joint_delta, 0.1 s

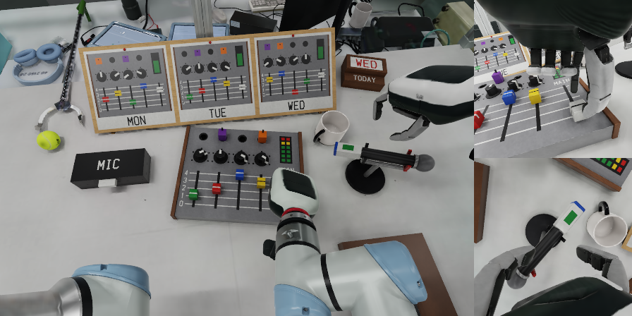R joints 47 -66 147 -271 -75 -113, 447 -388 283, 0 0 -100, 97 26 0, 50, tips 29 99 208, 31 162 208, 11 102 144, -14 105 142, -31 108 141. L joints 1 -172 -67 74 34 92, 343 -175 83, 0 0 -100, 98 -19 0, 44, tips -31 91 214, -33 149 214, -14 98 148, 10 103 143, 26 109 141. Camera 157 -4 779, 46 -5 -89, -12 -99 0

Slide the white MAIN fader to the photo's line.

R500500500500500500508t500500500i500499500 L500506512483500500497l500500500
